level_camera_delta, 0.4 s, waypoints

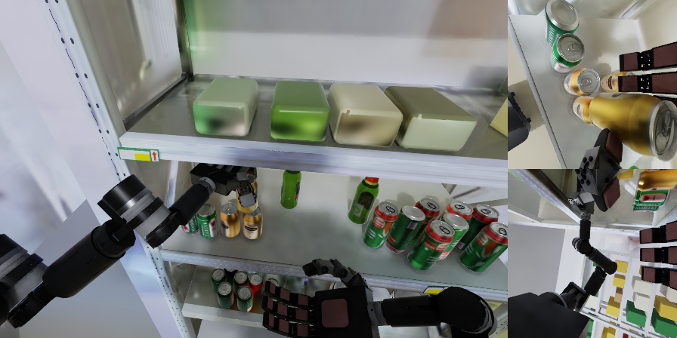R 106 552 308, -52 -1 85, -81 33 -49, 84, tips -30 89 163, -4 178 201, -5 203 177, -4 221 147. L -21 492 548, 91 40 15, 28 -30 -91, 47, tips -27 -96 160, -15 -164 175, -36 -164 135, -35 -181 106. Base. Camera 685, 1 59 81, 100 -1 0

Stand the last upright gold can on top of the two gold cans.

R500500500500500500499t500500500i500500500m500500500r500500500 L500508500500500500499t501500500i500500500m500500500r500500500 B500500500
